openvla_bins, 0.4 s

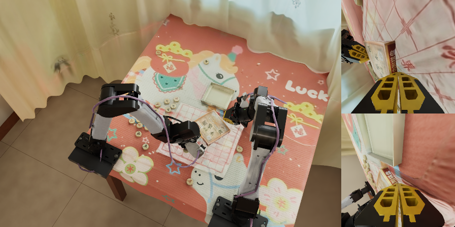R 243 20 1397, -66 17 73, 67 58 46, 0. L 113 96 1356, 59 6 81, -62 67 41, 0. Camera 1223, 0 -52 -85

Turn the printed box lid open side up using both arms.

130 127 128 128 128 128 0 138 111 105 145 158 111 0
